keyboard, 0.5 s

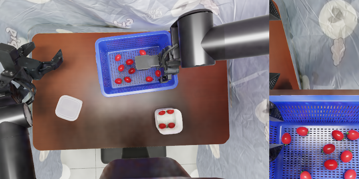R 140 686 91, -2 99 -11, -11 10 99, 51. L -323 626 193, 19 60 78, 97 2 -26, 103. Camera 788, 3 100 2, 100 -3 0

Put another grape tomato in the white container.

R> a1 f22 w6 k1 l1 x1
